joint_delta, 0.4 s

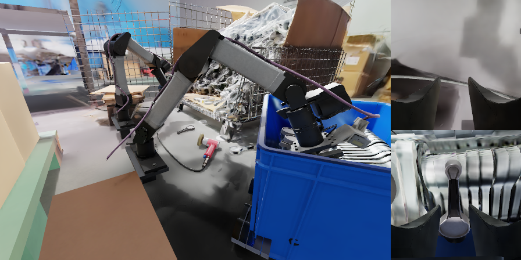R joints -46 128 101 -33 4 6, 358 -600 134, 30 -41 -86, -80 -60 1, 41. L joints 24 89 59 -34 11 21, 316 338 178, 48 0 -88, 0 -100 0, 41. Camera -128 -780 438, 47 79 -39, 86 -51 0

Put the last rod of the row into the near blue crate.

R504416601372506500501 L500500500500500500501
